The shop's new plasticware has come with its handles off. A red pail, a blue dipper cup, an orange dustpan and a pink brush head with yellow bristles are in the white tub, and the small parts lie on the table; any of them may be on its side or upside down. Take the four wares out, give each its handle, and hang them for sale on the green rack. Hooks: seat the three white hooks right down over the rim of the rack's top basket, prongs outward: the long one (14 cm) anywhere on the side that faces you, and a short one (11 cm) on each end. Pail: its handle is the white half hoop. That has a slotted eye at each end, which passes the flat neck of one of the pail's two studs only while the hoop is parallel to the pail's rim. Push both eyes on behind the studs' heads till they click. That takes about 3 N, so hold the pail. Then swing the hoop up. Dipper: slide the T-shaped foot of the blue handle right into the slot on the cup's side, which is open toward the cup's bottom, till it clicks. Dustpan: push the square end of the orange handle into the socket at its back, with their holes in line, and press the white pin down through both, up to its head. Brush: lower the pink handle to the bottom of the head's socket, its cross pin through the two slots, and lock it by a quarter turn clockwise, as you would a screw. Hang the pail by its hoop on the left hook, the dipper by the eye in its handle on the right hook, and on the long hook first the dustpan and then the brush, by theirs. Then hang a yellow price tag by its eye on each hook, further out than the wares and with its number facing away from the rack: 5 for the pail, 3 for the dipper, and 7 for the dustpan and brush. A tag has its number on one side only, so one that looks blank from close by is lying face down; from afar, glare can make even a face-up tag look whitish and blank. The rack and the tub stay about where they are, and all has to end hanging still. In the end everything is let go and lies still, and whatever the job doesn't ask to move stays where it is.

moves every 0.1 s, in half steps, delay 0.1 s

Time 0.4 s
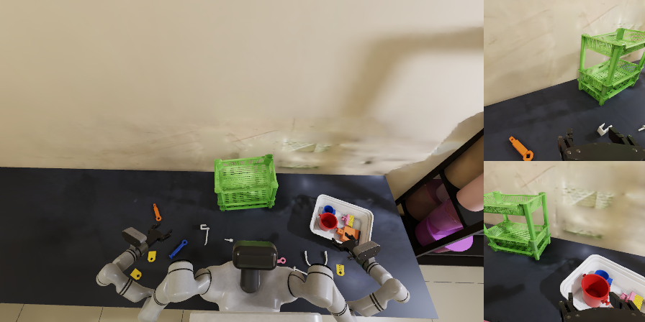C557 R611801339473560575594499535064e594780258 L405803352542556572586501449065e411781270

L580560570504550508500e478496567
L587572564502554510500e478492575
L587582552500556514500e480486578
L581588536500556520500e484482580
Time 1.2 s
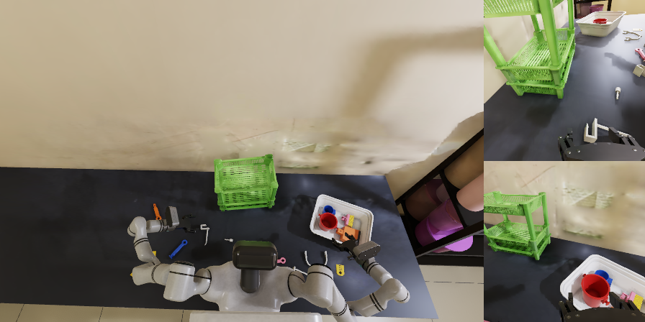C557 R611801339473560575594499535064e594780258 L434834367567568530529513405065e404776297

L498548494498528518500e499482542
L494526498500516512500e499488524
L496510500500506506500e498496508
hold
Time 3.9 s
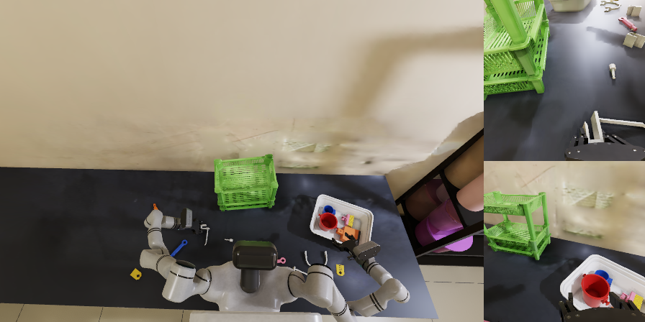C557 R611801339473560575594499535064e594780258 L443855368563576514505515401023e409776310

L502502498500500498478
L502486498
L502470500
L500450498
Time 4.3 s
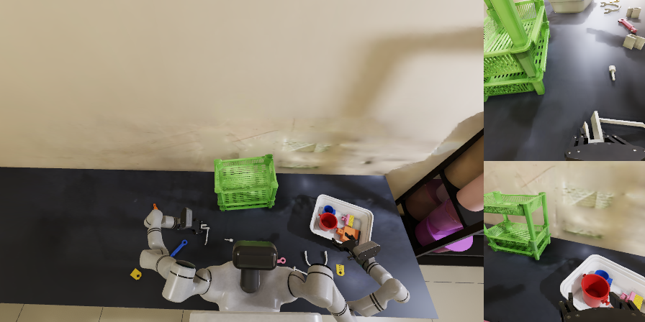C557 R611801339473560575594499535064e594780258 L443853368563576514505515401023e409776309

L500438498
L498434498
L496434498
L498462498
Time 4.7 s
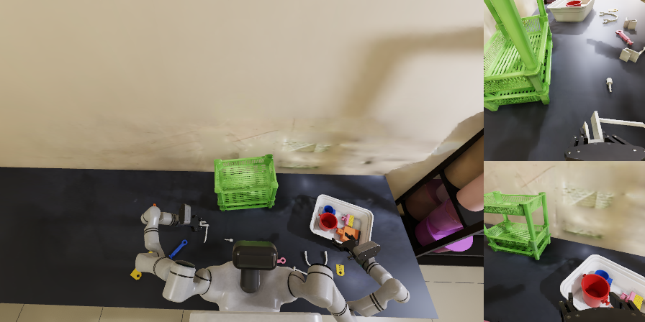C557 R611801339473560575594499535064e594780258 L443840368563576514505514401023e406774306

L498488498
L500500496
hold
hold
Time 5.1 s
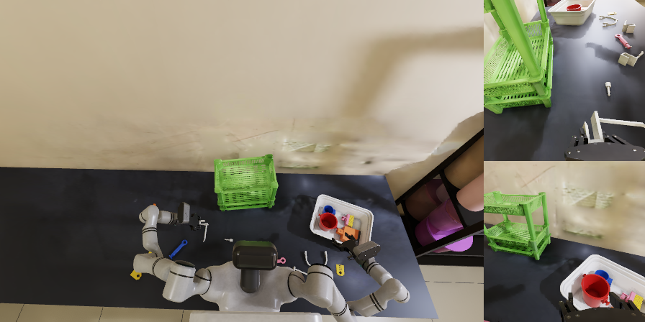C557 R611801339473560575594499535064e594780258 L443837368563576515505515401023e405773306

L500498500500504504490e500498504
L500492508506516516490e498490516
L501480524515532530490e497478534
L497466542525546541490e497466550
L493450560533556553490e499456560
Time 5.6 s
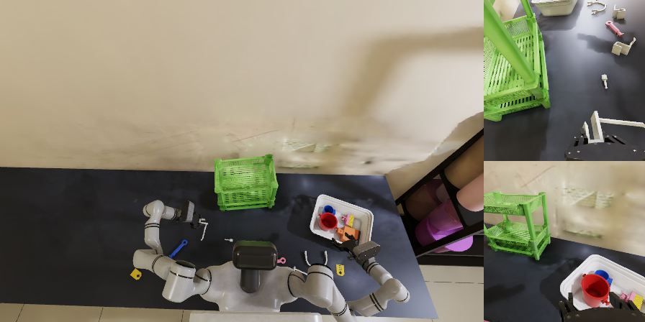C557 R611801339473560575594499535064e594780258 L443835371553584511486521403023e404770310

L492430574541560563490e504444568
L494408590548562569490e508436570
L500386600554562569490e512428570
L512364604560560567490e515422564
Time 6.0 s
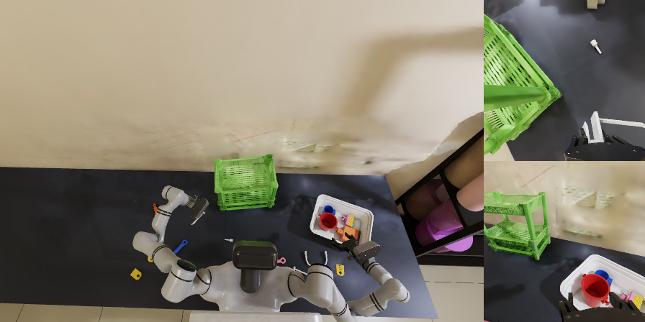C557 R611801339473560575594499535064e594780258 L441823383522596519442529423023e405761322

L526352595559556563490e517422556
L538348581557550557490e521424548
L547354565555544547490e519432538
L549374543547536537490e517442526
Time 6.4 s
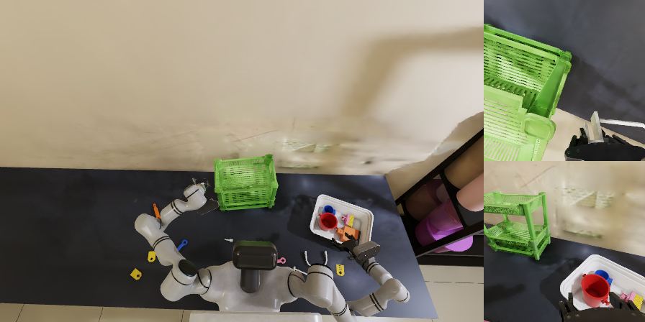C557 R611801339473560575594499535064e594780258 L448791404494581558406515469023e409745334

L541404525535526527490e512456518
L526440513520516516490e508472510
L510474506508506506490e502488502
L500494502
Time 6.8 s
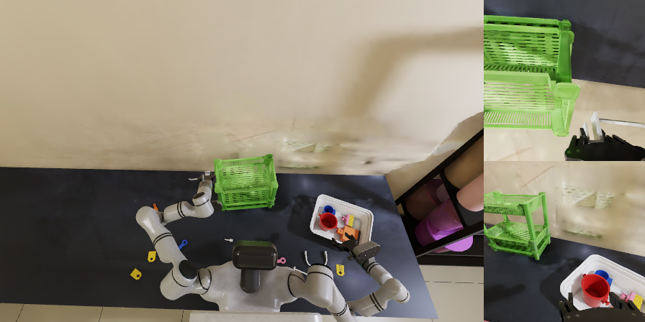C557 R611801339473560575594499535064e594780258 L454775409493566575401504487023e411737337

hold
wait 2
L520496498504502502490e514502508
L554484493510508506490e543502525
L570480488510510506490e551500529
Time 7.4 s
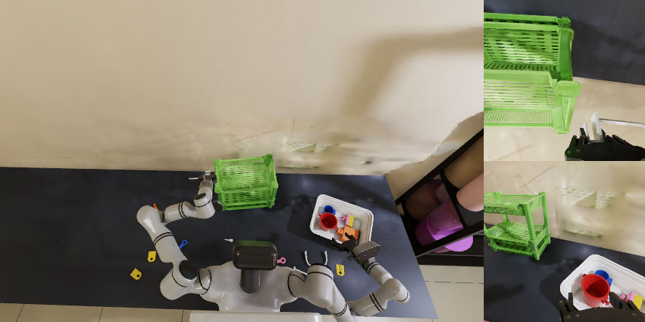C557 R611801339473560575594499535064e594780258 L455774409492565576401503487023e412736338

L544488493506506502490e532500517
L514496498
hold
hold
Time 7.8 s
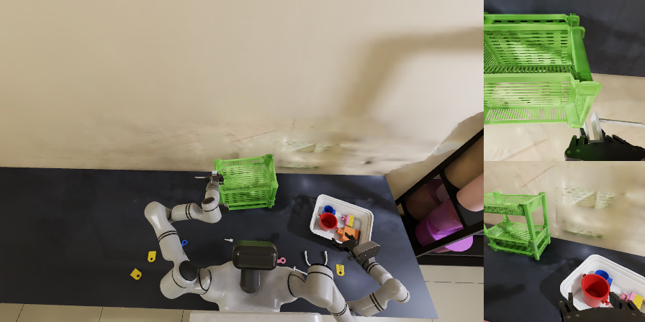C557 R611801339473560575594499535064e594780258 L463772408494561579400501492023e418736341

hold
L500506500498500500490
L500510500496498500490
L500512498494498498490
L502512498
L502506500
L500508500
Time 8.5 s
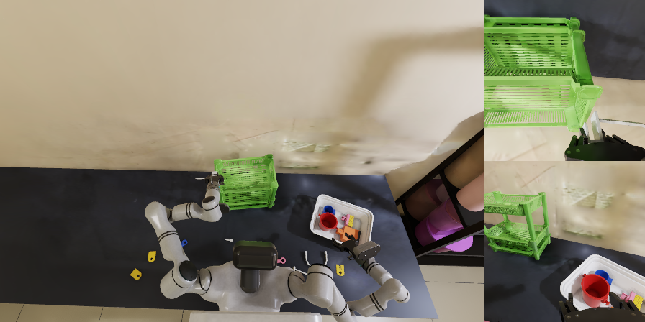C557 R611801339473560575594499535064e594780258 L463773407494562578400502491023e418737341

L502510500
L502512500
L504510500
L504510500
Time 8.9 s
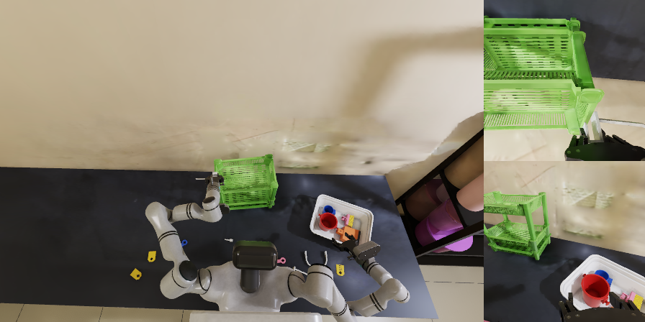C557 R611801339473560575594499535064e594780258 L464775407494563578400501491023e418738341

L504512500
L502512500
L502512500
L502510500
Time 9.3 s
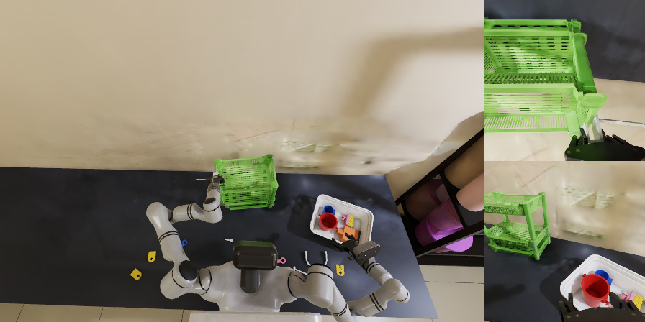C557 R611801339473560575594499535064e594780258 L464777407494563578400501491023e419739341

L502510500
L502510500
L500512500
L500512500
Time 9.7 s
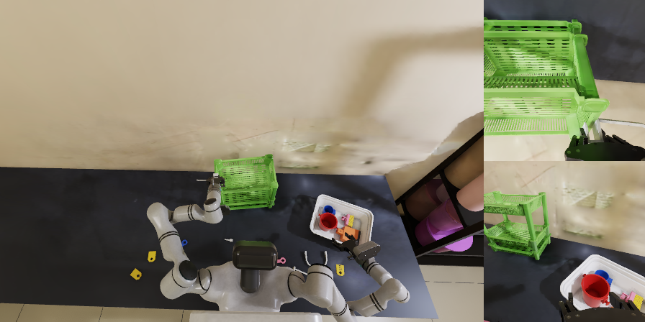C557 R611801339473560575594499535064e594780258 L464778407494563578400501491023e419740341

L500508500
L502508500
L502510500
L500512498
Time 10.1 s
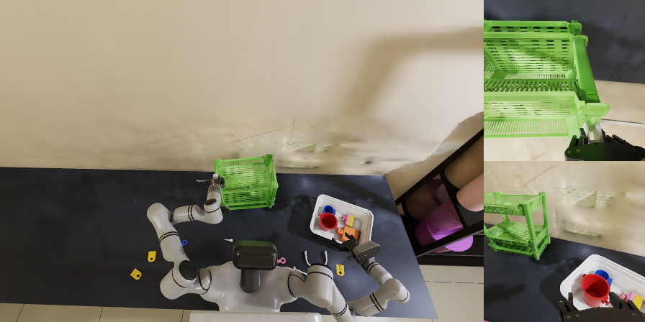C557 R611801339473560575594499535064e594780258 L464780408494563578400501491023e419741341

L500510500
L500510500
L500512500
L500512500
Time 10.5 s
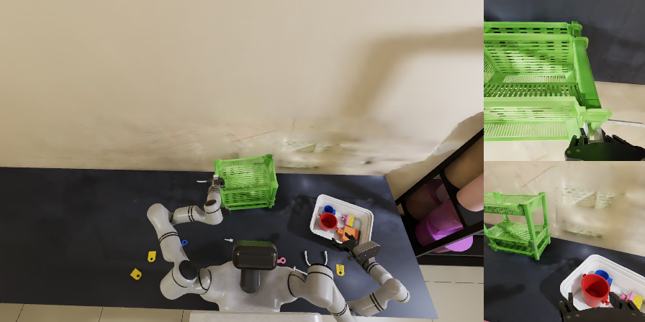C557 R611801339473560575594499535064e594780258 L464782408494563578400501491023e418742340

L500512498
L500510500
L500510500
L500510500
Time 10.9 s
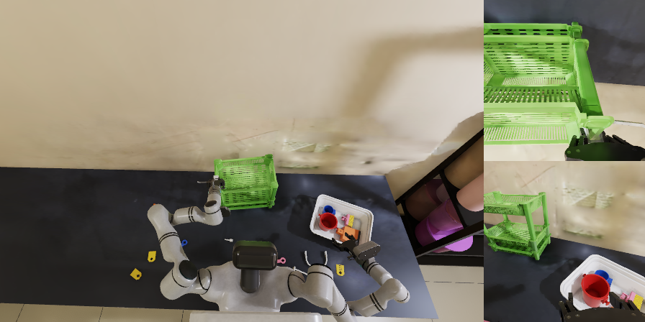C557 R611801339473560575594499535064e594780258 L464783407494563578400501491023e418743340

L500508500
L500508500
L500508500
L500510500
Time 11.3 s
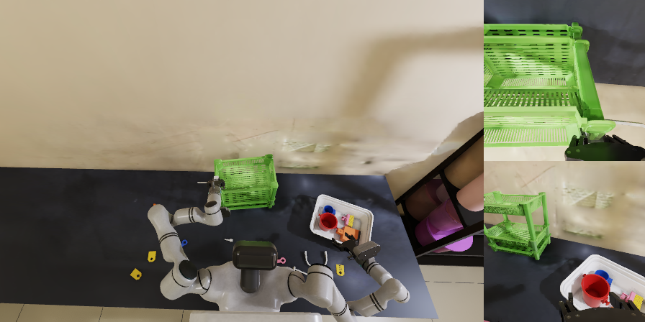C557 R611801339473560575594499535064e594780258 L464785408494562578400501491023e418744340

L500512498
L500512496
L500510496
L500500500500500500490
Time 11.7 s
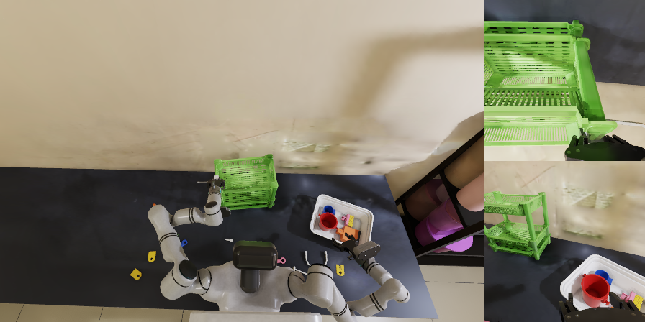C557 R611801339473560575594499535064e594780258 L464785408494561579400502491023e418745340

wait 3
L500502500500500500514
L500502500500500500513
L500500500500500500511
hold
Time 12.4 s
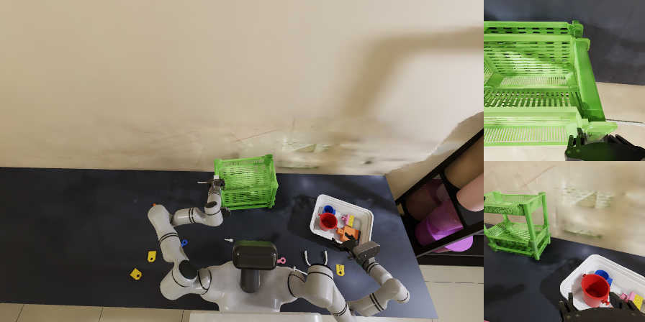C557 R611801339473560575594499535064e594780258 L464785408494561579400502491033e418745340

hold
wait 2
L501482478
L503466456
L505464456
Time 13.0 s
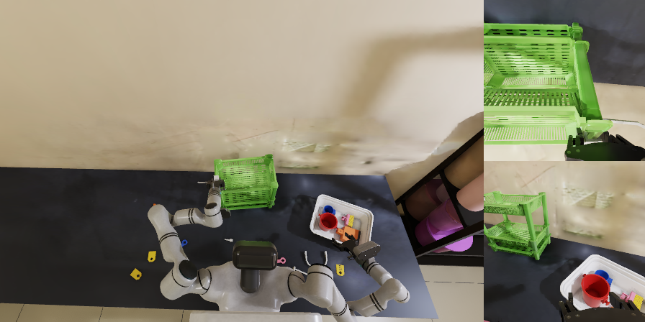C557 R611801339473560575594499535064e594780258 L464784406494562579400502491034e418744340

L503470466
L502482482
L502492496
hold
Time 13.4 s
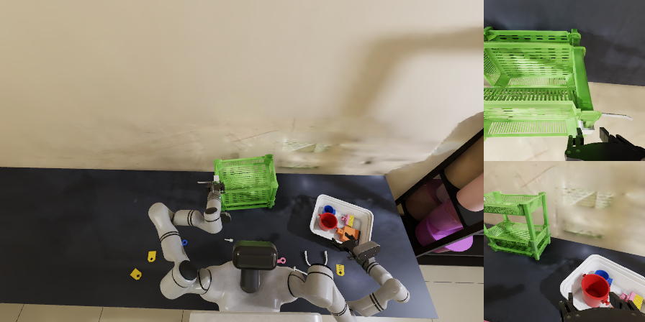C557 R611801339473560575594499535064e594780258 L465778399494561579400502491034e420741341

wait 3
R494502504500498500500e500500502
R478508516500490502500e502504510
R457516533502482504500e502508522
R435524547504472504500e503512534
